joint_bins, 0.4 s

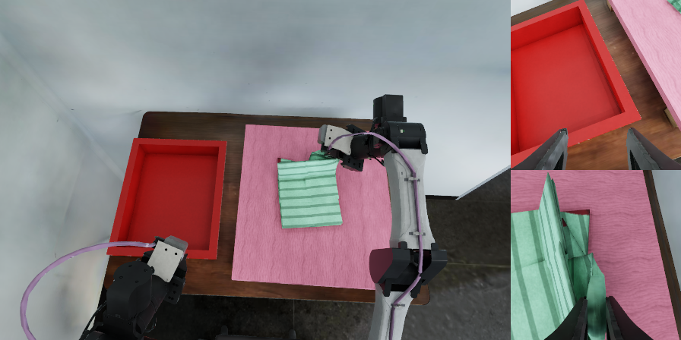R joints 2 138 148 -80 -34 -79, 518 -141 215, 27 57 -78, 96 -13 23, 11. L joints -11 37 47 -51 0 10, 220 209 244, 75 -14 -65, -29 -95 -14, 39. Camera 101 24 951, 43 3 -90, 7 -100 0

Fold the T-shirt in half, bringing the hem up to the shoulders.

128 128 127 128 128 128 0 128 128 128 128 128 128 115
